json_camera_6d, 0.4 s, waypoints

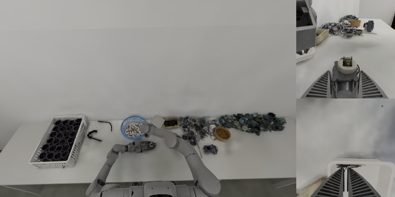R 87 328 1424, 35 26 90, -81 -40 43, 7. L 21 463 1300, 88 7 47, 29 70 -66, 66. Camera 1299, -2 -68 -73
{"right": {"position": [0.087, 0.328, 1.424], "rotation": [-0.473, 0.878, -0.068, -0.809, -0.403, 0.428], "gripper": 0.007}, "left": {"position": [0.021, 0.463, 1.300], "rotation": [0.378, -0.714, -0.589, 0.293, 0.696, -0.655], "gripper": 0.066}}

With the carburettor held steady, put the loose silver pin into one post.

{"right": {"position": [0.086, 0.327, 1.426], "rotation": [-0.472, 0.879, -0.067, -0.811, -0.404, 0.423], "gripper": 0.008}, "left": {"position": [0.020, 0.464, 1.301], "rotation": [0.385, -0.714, -0.585, 0.291, 0.696, -0.657], "gripper": 0.058}}
